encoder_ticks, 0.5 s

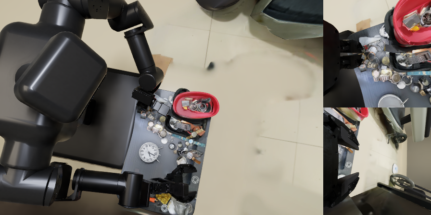R joints 9 -8 2 -101 -5 32 6, 484 -225 179, 80 13 -58, 16 -99 -1, 82. L joints -17 29 -68 -86 88 42 54, 178 95 21, 0 1 -100, -30 -95 -1, 8. Camera 295 -72 1277, -3 13 -99, 98 19 -1
2150,1952,2071,898,1991,2408,2117,82,1851,2382,1274,1074,3051,2529,2667,8

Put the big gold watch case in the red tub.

2150,1952,2071,898,1991,2408,2117,82,1851,2394,1280,1051,3066,2536,2682,0
